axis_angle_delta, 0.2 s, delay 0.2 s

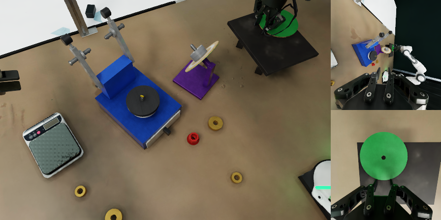R 579 -596 142, 0 0 -100, -100 3 0, 45. L 496 179 395, 1 -91 -42, 1 -42 91, 30. Camera 136 4 788, 39 -18 -90, -42 -91 0

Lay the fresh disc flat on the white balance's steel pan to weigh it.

right position: 0.1 -0.4 -0.1; rotation: 0.85 0.52 0.01 0.2; gripper: 4.5
left position: 0.0 0.0 0.0; gripper: 3.0
